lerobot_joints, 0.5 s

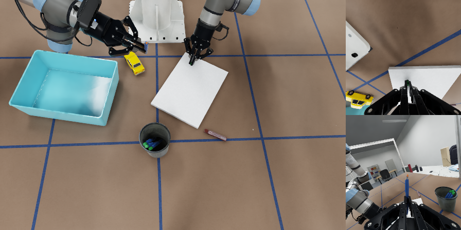R joints 22 -72 100 -1 86 36, 384 -47 267, 38 89 -25, 82 -45 -35, 9. L joints -4 -101 -110 -123 -71 130, 258 144 33, 38 -27 -88, 59 81 0, 8. Camera 847 -9 802, -41 7 -91, 6 100 5
{"right_j1.pos": 22.4, "right_j2.pos": -71.9, "right_j3.pos": 99.7, "right_j4.pos": -0.9, "right_j5.pos": 86.3, "right_j6.pos": 36.2, "right_grip.pos": 11, "left_j1.pos": -4.2, "left_j2.pos": -101.4, "left_j3.pos": -110.1, "left_j4.pos": -122.8, "left_j5.pos": -71.3, "left_j6.pos": 130.1, "left_grip.pos": 10}

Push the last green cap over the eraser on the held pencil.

{"right_j1.pos": 21.5, "right_j2.pos": -71.8, "right_j3.pos": 98.7, "right_j4.pos": 2.6, "right_j5.pos": 82.9, "right_j6.pos": 31.1, "right_grip.pos": 0, "left_j1.pos": -4.2, "left_j2.pos": -101.4, "left_j3.pos": -110.1, "left_j4.pos": -122.8, "left_j5.pos": -71.3, "left_j6.pos": 130.1, "left_grip.pos": 0}
